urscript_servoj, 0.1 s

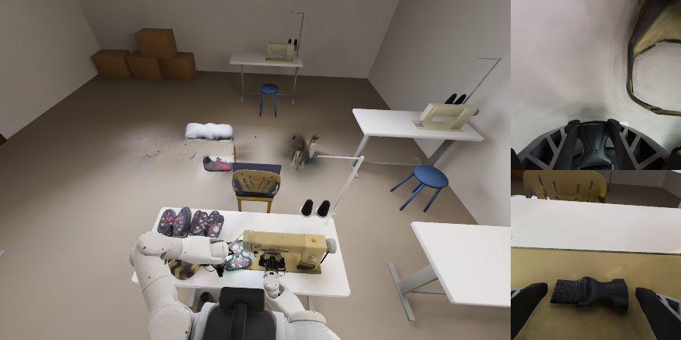R joints -93 -61 45 -102 36 8 -49, 424 -131 11, 88 -6 -46, -5 -100 4, 82. L joints -6 -50 45 -108 104 -51 0, 328 159 20, 5 4 -100, 95 29 6, 26. Camera -68 -27 1256, 69 2 -73, 5 -100 2
servoj([-1.6233, -1.0637, 0.7895, -1.7784, 0.6324, 0.1465, -0.8571]) # right
rq_move(0) # right
servoj([-0.1118, -0.8792, 0.7837, -1.8917, 1.8150, -0.8977, -0.0070]) # left
rq_move(175) # left

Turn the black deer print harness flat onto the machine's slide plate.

servoj([-1.6149, -1.0698, 0.7906, -1.7585, 0.6362, 0.1402, -0.8495]) # right
rq_move(7) # right
servoj([-0.1302, -0.9161, 0.8323, -1.8706, 1.7980, -0.8538, -0.0074]) # left
rq_move(222) # left
